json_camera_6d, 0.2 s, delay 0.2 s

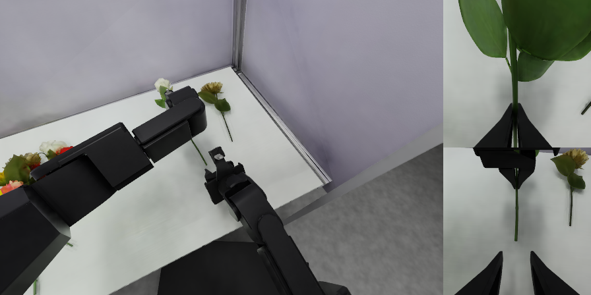R -24 61 546, -45 -32 83, 84 -46 28, 33. L -109 -44 630, -9 39 92, 84 -47 28, 5. Base. Camera 606, 1 -50 -87
{"right": {"position": [-0.024, 0.061, 0.546], "rotation": [-0.297, -0.828, -0.476, 0.841, -0.463, 0.280], "gripper": 0.033}, "left": {"position": [-0.109, -0.044, 0.630], "rotation": [-0.537, -0.793, 0.288, 0.839, -0.468, 0.277], "gripper": 0.005}, "base": [0.000, 0.000, 0.000]}

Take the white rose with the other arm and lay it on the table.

{"right": {"position": [-0.035, 0.046, 0.572], "rotation": [-0.298, -0.824, -0.482, 0.842, -0.464, 0.274], "gripper": 0.027}, "left": {"position": [-0.109, -0.044, 0.630], "rotation": [-0.537, -0.793, 0.288, 0.839, -0.468, 0.277], "gripper": 0.000}, "base": [0.000, 0.000, 0.000]}
